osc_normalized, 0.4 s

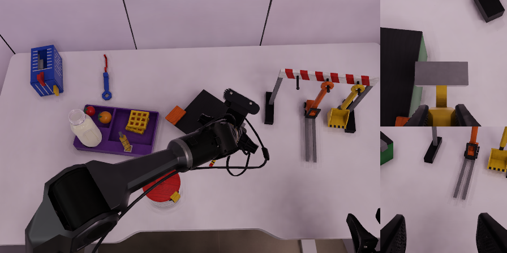R 97 -284 259, 86 13 -50, 13 -99 -3, 46. L 339 -78 119, 48 -22 -85, -54 -84 -9, 16. Camera -6 7 850, 44 2 -90, -1 -100 -3

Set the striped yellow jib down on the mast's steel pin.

[0.000, 0.000, 0.000, 0.000, 0.000, 0.000, 0.07, 0.069, 0.330, 0.150, 0.052, 0.052, -0.007, 1.00]
